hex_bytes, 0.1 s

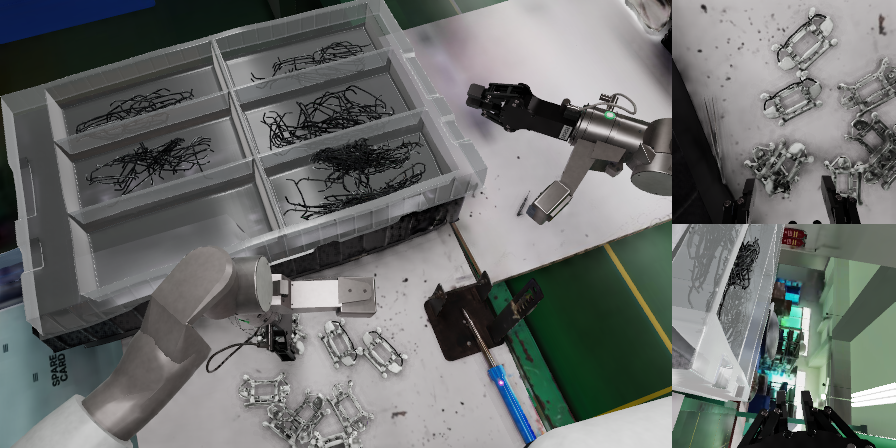R 191 615 509, -89 8 45, -14 -98 -11, 14. L -72 803 231, 18 98 7, 4 6 -100, 61. Camera 905, -1 89 45, 100 1 0

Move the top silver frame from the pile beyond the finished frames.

80A8208357F583671CCC68018188277E6764897249
